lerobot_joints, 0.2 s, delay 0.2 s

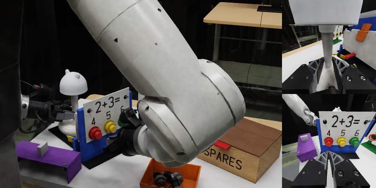R joints -101 -46 60 -84 19 -17 32, 306 -114 93, 42 81 -42, 89 -46 0, 0. L joints 55 -61 0 -40 -60 -38 -21, 469 89 63, 60 -74 -30, -78 -62 -1, 22. Camera -434 -465 611, 86 30 -42, 33 -94 0
{"right_j1.pos": -101.4, "right_j2.pos": -46.4, "right_j3.pos": 60.0, "right_j4.pos": -84.0, "right_j5.pos": 19.1, "right_j6.pos": -17.5, "right_j7.pos": 32.2, "right_grip.pos": 0, "left_j1.pos": 54.7, "left_j2.pos": -61.2, "left_j3.pos": -0.2, "left_j4.pos": -40.3, "left_j5.pos": -59.9, "left_j6.pos": -38.1, "left_j7.pos": -21.2, "left_grip.pos": 27}

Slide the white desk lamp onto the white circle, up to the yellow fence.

{"right_j1.pos": -101.4, "right_j2.pos": -46.4, "right_j3.pos": 60.0, "right_j4.pos": -84.0, "right_j5.pos": 19.1, "right_j6.pos": -17.5, "right_j7.pos": 32.2, "right_grip.pos": 0, "left_j1.pos": 55.2, "left_j2.pos": -61.4, "left_j3.pos": 0.5, "left_j4.pos": -42.6, "left_j5.pos": -58.2, "left_j6.pos": -37.6, "left_j7.pos": -17.6, "left_grip.pos": 0}
